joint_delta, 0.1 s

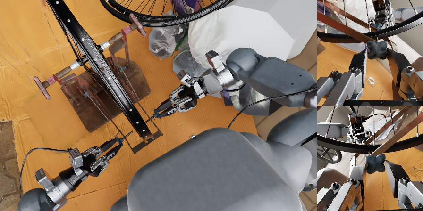R joints -65 49 -6 75 48 -6 -71, 248 -60 209, -1 99 -13, 71 -9 -70, 27. L joints 73 -44 6 -74 -56 -12 71, 230 95 209, 14 -99 -4, -78 -14 61, 28. Camera 98 27 1428, 14 -8 -99, -50 -87 0

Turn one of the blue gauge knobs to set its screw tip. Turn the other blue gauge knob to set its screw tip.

R504497493497598268530489 L513490470497612272470490
